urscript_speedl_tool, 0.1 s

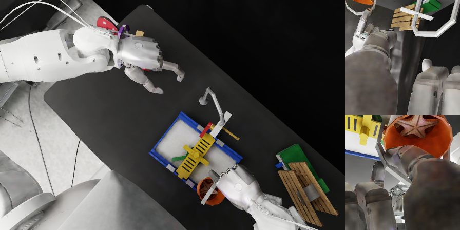R 138 798 -26, -14 98 17, 48 21 -85, 7, tips -37 -92 190, -36 -106 191, -19 -80 96, 0 -82 92, 20 -87 81. L -12 686 239, 53 74 -42, 81 -31 49, 51, tips -48 71 199, -46 131 200, -17 78 100, 1 80 93, 21 83 84. Camera 998, 0 98 21, 100 0 0

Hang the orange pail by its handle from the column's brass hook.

speedl(in_tool([0.050, 0.005, 0.007, -0.02, 0.07, 0.08]), a=5) # right
rq_move(255) # right
set_thumb([0.000, 0.000, 0.000]) # right
set_index([0.000, 0.000, 0.000]) # right
set_middle([0.000, 0.000, 0.000]) # right
set_ring([0.000, 0.000, 0.000]) # right
set_little([0.000, 0.000, 0.000]) # right
speedl(in_tool([0.000, 0.000, 0.000, 0.00, 0.00, 0.00]), a=5) # left
rq_move(116) # left
set_thumb([0.000, 0.000, 0.000]) # left
set_index([0.000, 0.000, 0.000]) # left
set_middle([0.000, 0.000, 0.000]) # left
set_ring([0.000, 0.000, 0.000]) # left
set_little([0.000, 0.000, 0.000]) # left
